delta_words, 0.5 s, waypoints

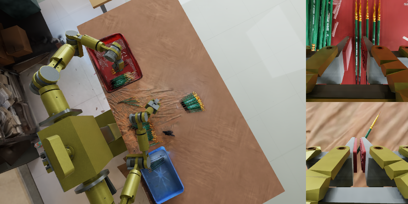R 36 1267 112, 25 89 37, 83 0 -56, 4. L -281 1253 373, -17 98 -11, -56 0 83, 15. Camera 1287, 0 100 8, 100 0 0

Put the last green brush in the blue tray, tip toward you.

R right 13 up 3 near 16 close 4 L up 24 near 1 tipaway 0 open 12
